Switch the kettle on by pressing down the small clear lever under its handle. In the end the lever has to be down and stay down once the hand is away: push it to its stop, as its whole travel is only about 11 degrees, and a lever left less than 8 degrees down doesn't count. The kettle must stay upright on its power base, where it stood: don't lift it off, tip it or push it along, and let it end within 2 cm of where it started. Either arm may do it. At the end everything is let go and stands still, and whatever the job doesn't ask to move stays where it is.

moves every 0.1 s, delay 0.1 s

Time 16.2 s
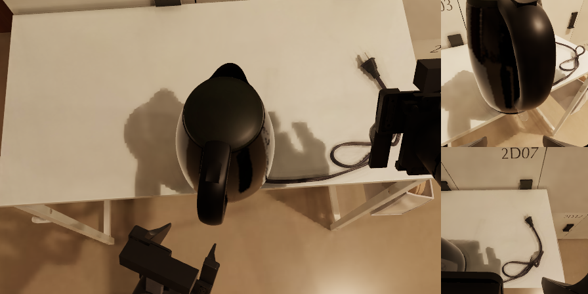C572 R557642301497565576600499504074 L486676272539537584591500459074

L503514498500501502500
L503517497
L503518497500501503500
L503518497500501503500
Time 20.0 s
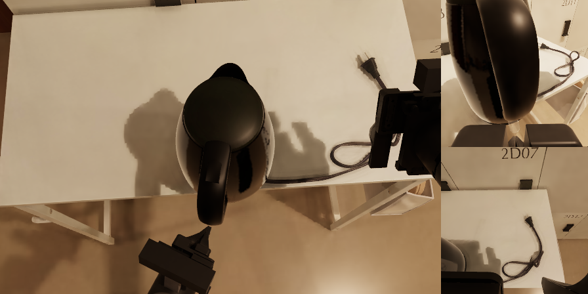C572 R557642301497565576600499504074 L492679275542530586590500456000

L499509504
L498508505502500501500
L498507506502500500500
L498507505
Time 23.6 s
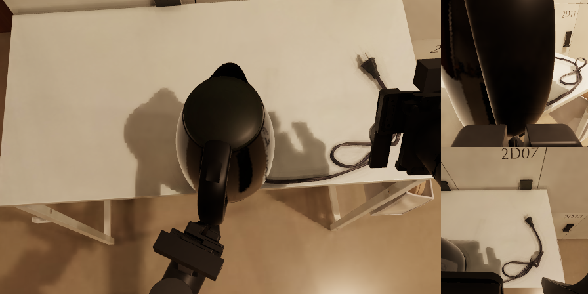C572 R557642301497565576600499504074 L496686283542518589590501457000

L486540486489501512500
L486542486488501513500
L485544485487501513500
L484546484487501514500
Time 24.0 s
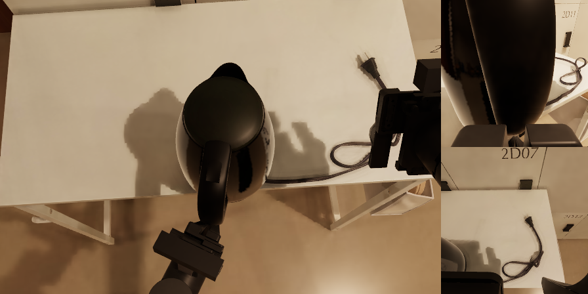C572 R557642301497565576600499504074 L496687283542517589590501457000

L484548483486501514500
L483550482486501515500
L482551481485501516500
L480552480484501516500
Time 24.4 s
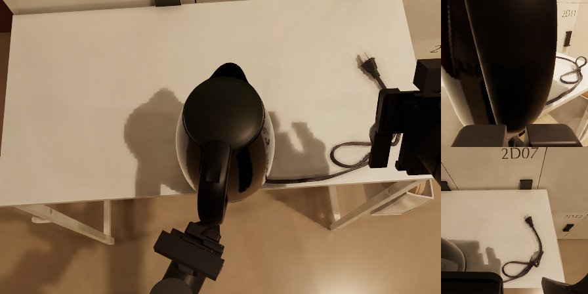C572 R557642301497565576600499504074 L496688284542517589590501457000

L479554479483501517500
L478556478483501518500
L478558477482501518500
L476560476481501519500
L500500500500500500500
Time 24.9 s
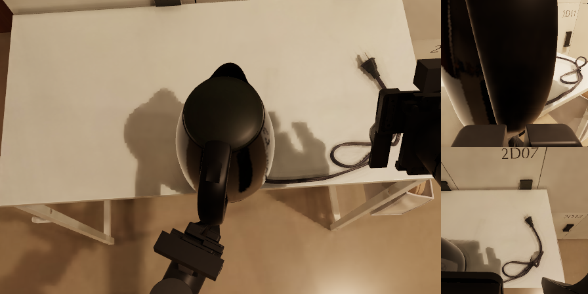C572 R557642301497565576600499504074 L496688284542517589590501457000

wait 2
L499502500
L498498498499501501540
L497493496499501501540
L495491489496501503540
L492493483493501505540
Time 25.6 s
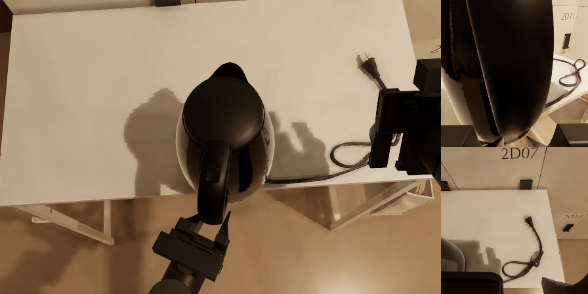C572 R557642301497565576600499504074 L497685283543516589590500457038

L487499476488500507527
L485508472485500509516
L483517472483500511500
L484525478485499511500
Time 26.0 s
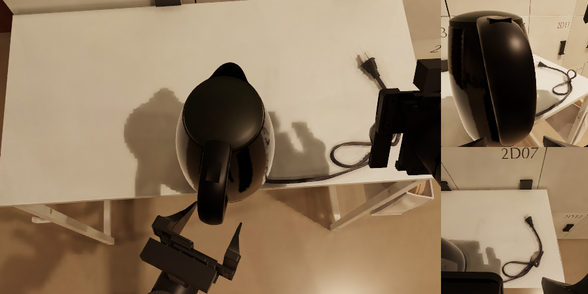C572 R557642301497565576600499504074 L495675279544517588590498456075

L486525481487499510500
L488521483489499508500
L490512485491499506500
L491507487493499504500
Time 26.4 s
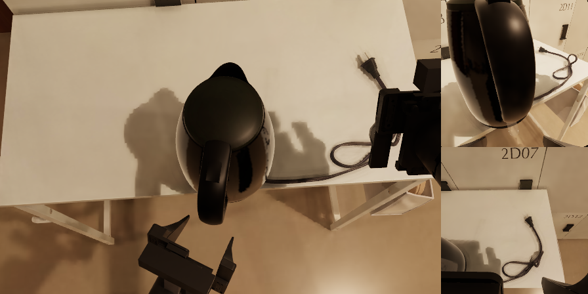C572 R557642301497565576600499504074 L492678274543528586590501456075

L492507488494499504500
L493506489493499504500
L493504489493499504500
L495503492494499503500
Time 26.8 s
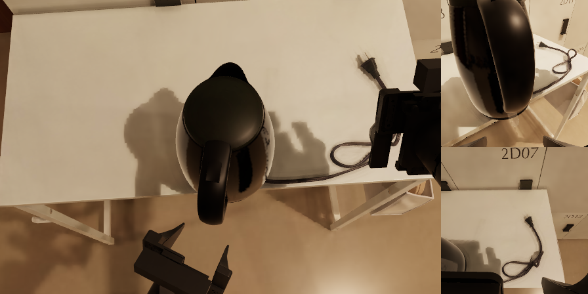C572 R557642301497565576600499504074 L490678271542532585590501456075

L497503495496499503500
L498504497497499502500
L498504498497499502500
L499502499
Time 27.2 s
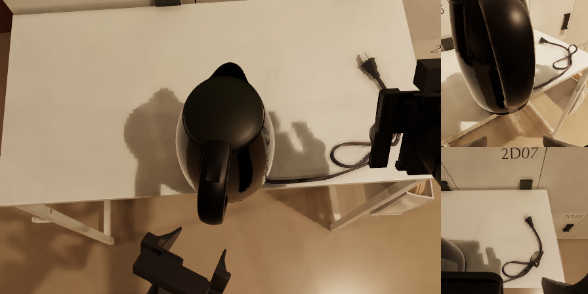C572 R557642301497565576600499504074 L489678270541535584590502456075

hold
hold
hold
hold
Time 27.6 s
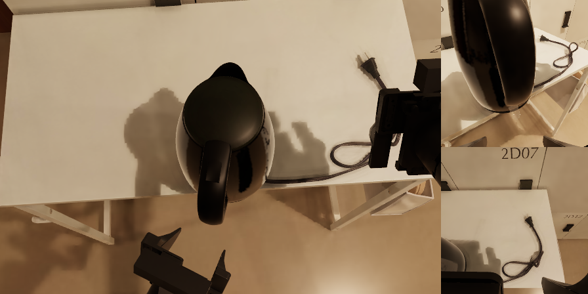C572 R557642301497565576600499504074 L489679270541536584590502456075

hold
hold
hold
hold
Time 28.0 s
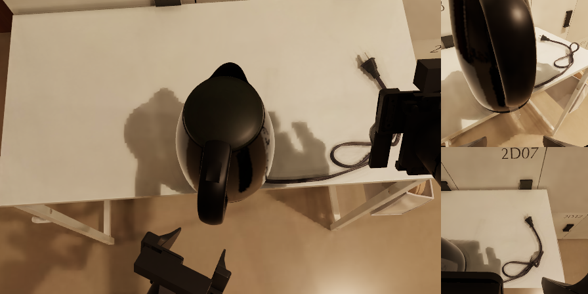C572 R557642301497565576600499504074 L489679270540537584590502456075

hold
hold
hold
hold
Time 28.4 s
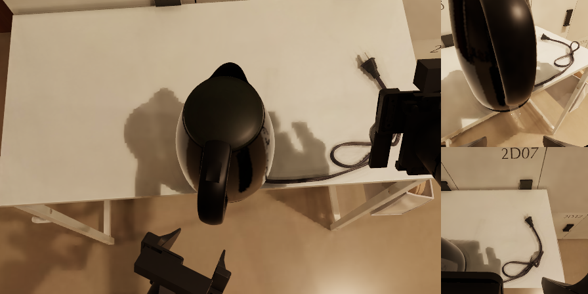C572 R557642301497565576600499504074 L489679270540537584590502456075

hold
hold
hold
hold
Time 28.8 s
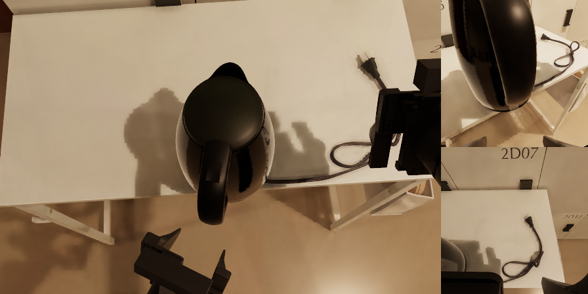C572 R557642301497565576600499504074 L489679270540537584590502456075

done
